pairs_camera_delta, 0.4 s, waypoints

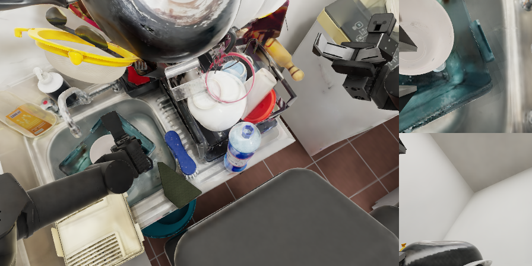R 271 -182 467, -68 -24 -69, -62 -30 72, 106. L -261 41 854, -40 -10 91, 82 -48 31, 44. Camera 792, 0 -31 -95

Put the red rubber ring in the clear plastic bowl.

R: rotation rx=+0.0 ry=-0.1 rz=+0.1 grip=+1 | L: position x=+67 y=+1 z=-96 rotation rx=-0.5 ry=-7.4 rz=+25.7 grip=-9
